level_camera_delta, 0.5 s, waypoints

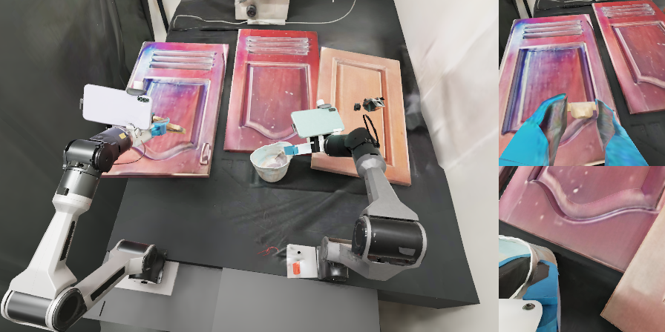R 125 783 486, -40 78 48, 91 26 34, 7. L -258 641 508, 16 60 78, 98 0 -19, 24. Camera 883, -1 88 48, 100 1 0

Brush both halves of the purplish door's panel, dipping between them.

R500507502499498502498 L433526467508476499476
